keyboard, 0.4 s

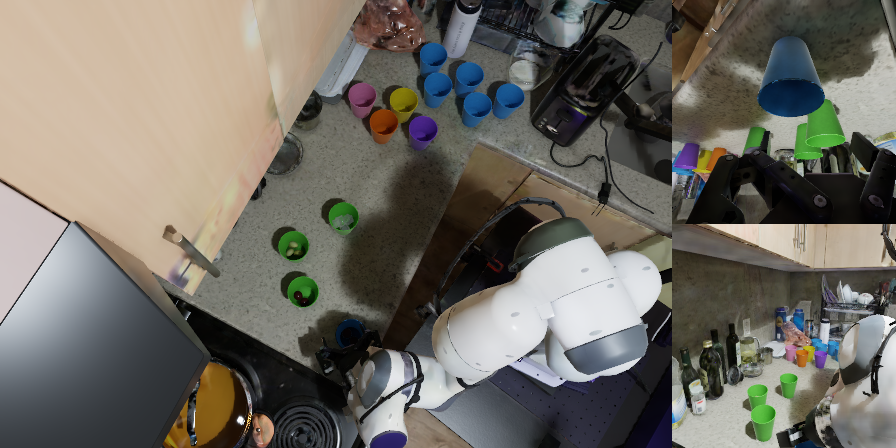R 18 1294 114, -22 75 62, -94 1 -34, 87. Camera 1424, 0 96 28, 100 0 0

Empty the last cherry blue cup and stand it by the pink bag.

> d16 f10 s16 i1 q1
